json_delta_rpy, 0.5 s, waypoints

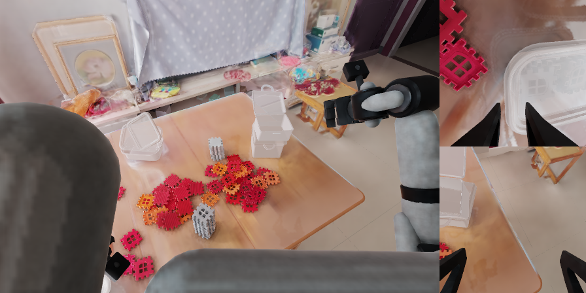R 546 -271 318, 73 -13 -68, 2 -98 21, 89. L 209 375 74, -25 9 -97, -88 39 26, 24. Base. Camera 63 61 681, 69 1 -72, 2 -100 0

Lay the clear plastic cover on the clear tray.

{"right": {"position": {"x": -0.1, "y": 0.3, "z": -0.2}}, "left": {"position": {"x": 8.3, "y": -1.9, "z": 34.0}, "rotation": {"roll": -0.4, "pitch": -1.6, "yaw": 0.2}, "grip": 0.77}}
